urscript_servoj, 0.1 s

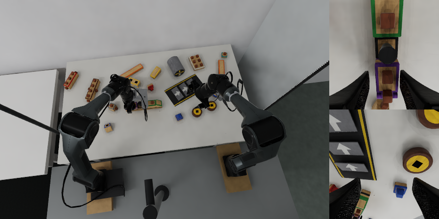R joints 12 97 -63 23 56 66, 320 -167 78, 3 34 -94, -92 -36 -16, 80. L joints -29 112 -78 -2 57 64, 341 147 49, 0 0 -100, -100 -2 0, 49. Camera -46 -5 908, 37 -2 -93, -9 -100 -2
servoj([0.2098, 1.7017, -1.0953, 0.3992, 0.9860, 1.1525]) # right
rq_move(36) # right
servoj([-0.4998, 1.9568, -1.3591, -0.0309, 0.9892, 1.1150]) # left
rq_move(122) # left

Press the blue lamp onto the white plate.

servoj([0.2837, 1.6777, -1.0659, 0.3067, 0.9344, 1.0543]) # right
rq_move(50) # right
servoj([-0.4991, 1.8864, -1.4462, -0.0251, 1.1525, 1.1108]) # left
